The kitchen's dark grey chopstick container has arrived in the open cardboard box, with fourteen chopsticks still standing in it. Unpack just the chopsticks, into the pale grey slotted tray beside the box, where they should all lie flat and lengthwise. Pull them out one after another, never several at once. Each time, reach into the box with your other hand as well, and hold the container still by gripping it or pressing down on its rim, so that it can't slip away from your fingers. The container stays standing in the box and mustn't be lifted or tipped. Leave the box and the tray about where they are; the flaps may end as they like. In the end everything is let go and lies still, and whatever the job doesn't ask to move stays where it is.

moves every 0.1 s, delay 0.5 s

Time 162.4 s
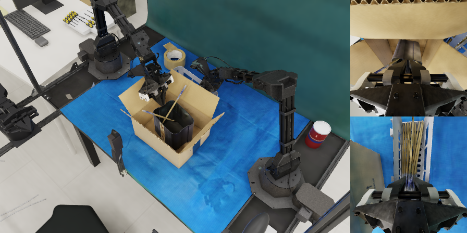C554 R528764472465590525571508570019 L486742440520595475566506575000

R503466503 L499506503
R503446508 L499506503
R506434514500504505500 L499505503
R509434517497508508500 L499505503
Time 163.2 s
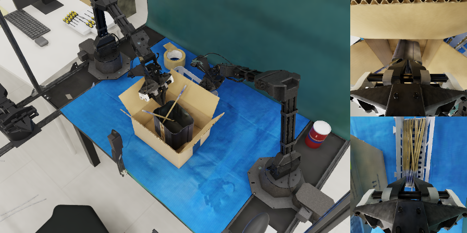C554 R530758470467592520570510570019 L486742440520595475566506575000

R475441474490531514500 L499506503
R473444471490530514500 L499506503
R472452468489530514500 L499506503
R472460465488530513500 L499506503
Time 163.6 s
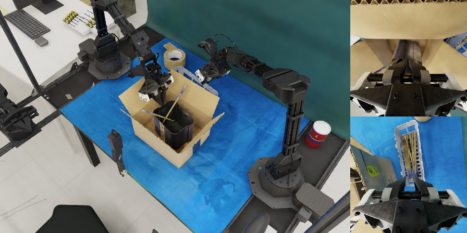C554 R531743471462591518581523554019 L486742440520595475566506575000

R471474462488530513500 L498506503
R470485460488531513500 L499505503
R469494460489531513500 L498506503
R468499460489530513500 L499505503
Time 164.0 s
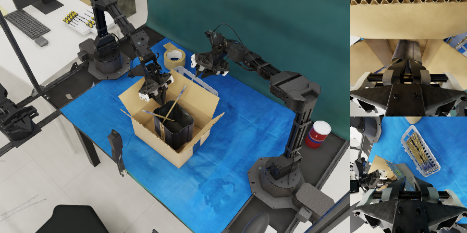C554 R524725463456587520590543511019 L486742440520595475566506575000

R467503460489529513500 L498506503
R467506459489529513500 L499506503
R467507460489529513500 L498506503
R467508460489529513500 L498506503
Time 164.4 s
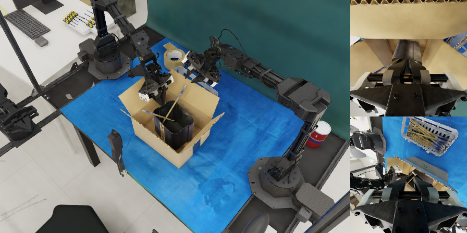C554 R513716449451584524577555467019 L486742440520595475566506575000

R467511465491526512500 L499506502
R467514470492524511500 L499506503
R469523484494517507500 L499506503
R472528495497511504500 L499506503
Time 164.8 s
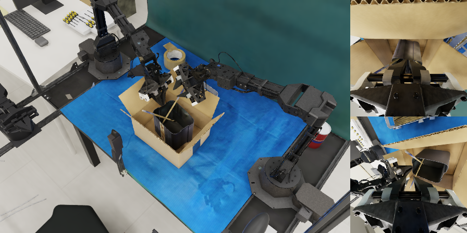C554 R499719433449580531541555427019 L486742440520595475566506575000

R480523505499505501500 L499506503
R485514509 L499506503
R490505508 L499506503
R494500506 L498506503
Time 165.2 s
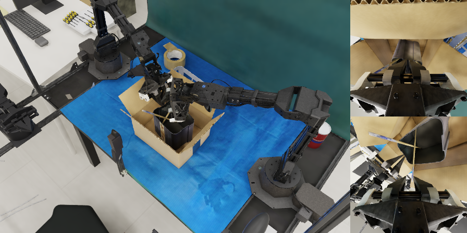C554 R486722420448576538503546411019 L486742440520595475566506575000

R497498505 L499506503
R497497505 L499506503
R498496505 L499505503
R497496505 L499506503
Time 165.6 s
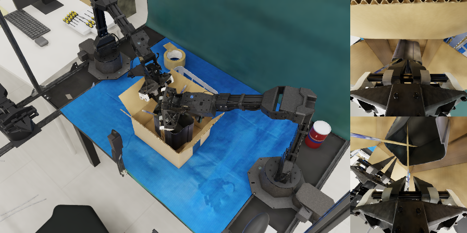C554 R481731420449577539496543410019 L486742440520595475566506575000

R499497504 L498506503
R499498502 L499505503
L499506503
L499505503
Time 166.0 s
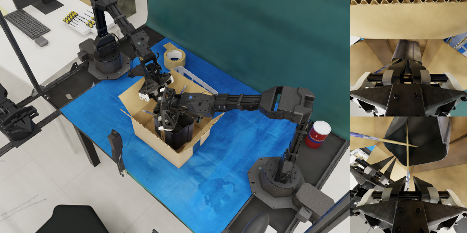C554 R480731420449577539497543410019 L486742440520595475566506575000

L499506503
L499506503
L499506503
L499506503
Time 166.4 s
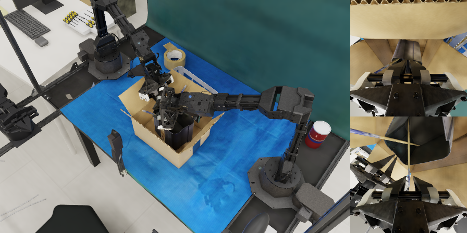C554 R479731421449576539496544410019 L486742440520595475566506575000

L499505503
L499506503
L499506503
L499506503
L499506503
R497505503501500501500 L498506503
R494511506 L499506503
R491514509 L499505503
R491516510 L499506503
R492512509 L499506503
R494509506 L499506503
R496504504 L499506503
R498501502 L499506503
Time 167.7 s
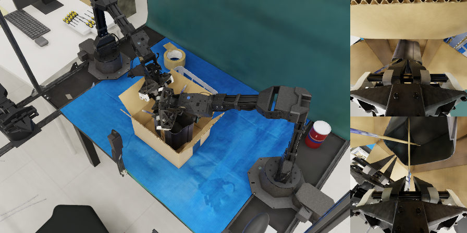C554 R478733422448576540496545411019 L486742440520595475566506575000

L499506503
L499506503
L499506503
L499506503
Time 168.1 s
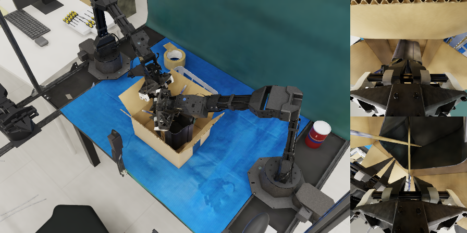C554 R475737424449576540496545411019 L486742440520595475566506575000

L499506503
L499506503
L499506503
L498506503
L499506503
L499506503
L499505503
L499506503
R500500500500500500480 L499506503
R500500500500500500480 L498506503
R500500500500500500492 L499506503
L499505503
L499506503
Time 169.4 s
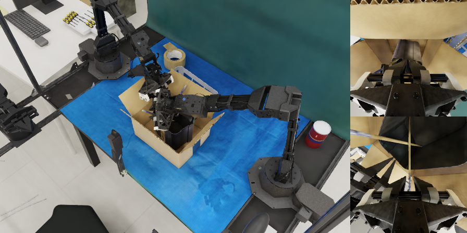C554 R475737425448576540496545411019 L486742440520595475566506575000

L499506503
R497494498 L499506503
R495487496 L499506503
R490475492 L499505503
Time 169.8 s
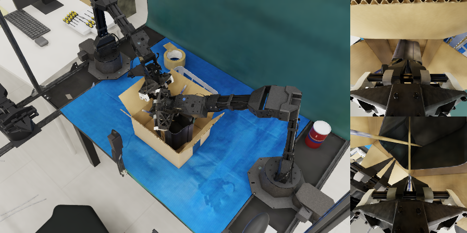C554 R475737425448576540496545411004 L486742440520595475566506575000

R486464488 L498506503
R484454480 L499506503
R484449475500498500497 L499506503
R492445474503495497497 L499506503
R501444474505493494497 L498506503
R510443484510485490497 L499506503
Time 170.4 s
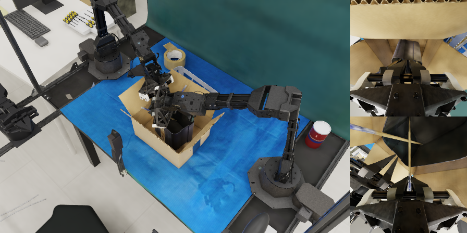C554 R474733425450576541494544410004 L486742440520595475566506575000

R515441493514479487497 L499506503
R524450507516475485497 L499506503
R530459516516474484497 L499505503
R537475529515474485497 L499506503
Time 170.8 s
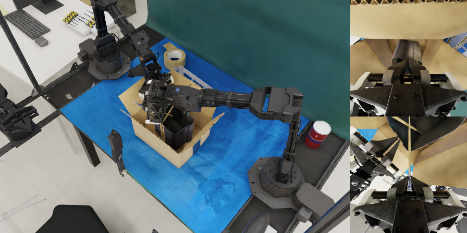C554 R470719419452578541498545411004 L486742440520595475566506575000

R540486535514473487497 L499505503
R542499539513472488497 L499506503
R541511539511471488497 L499505503
R541518539509470489497 L499506503
